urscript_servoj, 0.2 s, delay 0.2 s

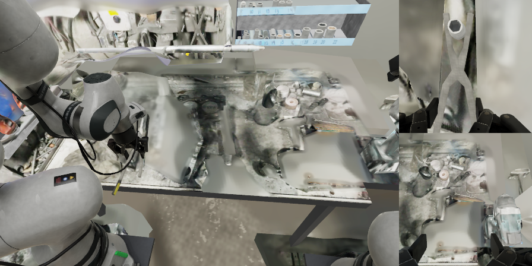R joints -2 -64 -8 -164 -6 128 -7, 350 -389 390, 49 -2 -87, 1 -100 2, 89. L joints 28 5 -24 -165 11 168 -15, 345 341 32, 0 0 -100, 14 -99 0, 56. Camera -100 1 699, 65 12 -75, 11 -99 -7
servoj([-0.0425, -1.1257, -0.1477, -2.8557, -0.1046, 2.2360, -0.1209]) # right
rq_move(0) # right
servoj([0.4849, 0.0799, -0.4110, -2.8745, 0.1864, 2.9406, -0.2577]) # left
rq_move(94) # left

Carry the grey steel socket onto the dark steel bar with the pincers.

servoj([0.4841, 0.0799, -0.4086, -2.8747, 0.2036, 2.9409, -0.2724]) # left
rq_move(194) # left
